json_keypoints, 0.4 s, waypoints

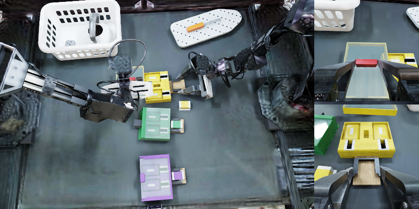R 89 -108 17, -3 85 -53, 100 3 -1, 46. L 88 63 76, 74 -2 -67, 3 -100 5, 39. Camera -279 -7 831, 34 -2 -94, -6 -100 0
{"right": {"points": [92.8, -209.7, 81.5, 56.2, -109.4, 17.7, 121.9, -107.2, 17.3]}, "left": {"points": [-0.5, 65.4, 156.5, 89.2, 33.7, 77.5, 87.7, 92.8, 74.3]}}

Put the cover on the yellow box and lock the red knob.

{"right": {"points": [92.7, -209.9, 81.4, 79.1, -108.7, 17.5, 99.1, -108.1, 17.4]}, "left": {"points": [9.7, -1.7, 164.3, 92.3, -21.4, 78.8, 91.2, -1.7, 75.6]}}
